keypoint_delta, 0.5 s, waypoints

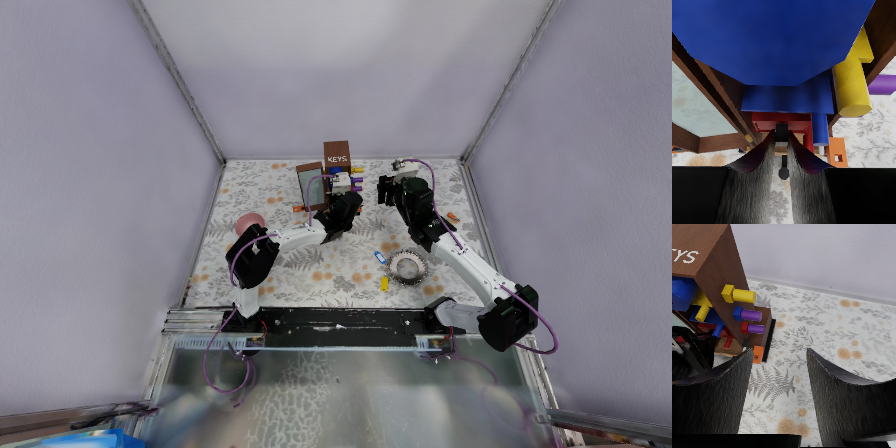R 152 665 538, -23 20 95, 97 1 24, 58. L -9 789 591, -10 24 97, 99 0 10, 12. Camera 957, -2 86 51, 100 2 0

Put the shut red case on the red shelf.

R500500500504500501496500499 L499503504496500499520500503
